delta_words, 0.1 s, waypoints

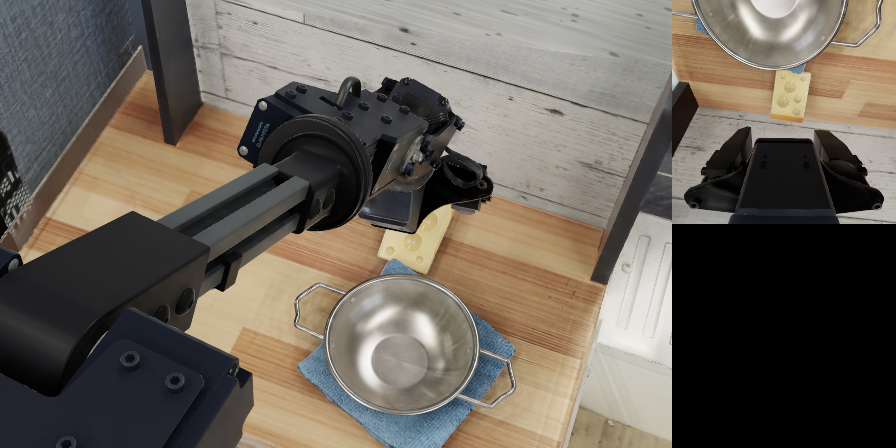R 51 506 371, 22 86 46, -95 9 29, 55. Camera 593, 0 83 56, 100 0 0

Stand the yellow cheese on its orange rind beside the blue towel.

R right 3 down 7 away 8 tipaway 2 cw 3 tipleft 2 open 1
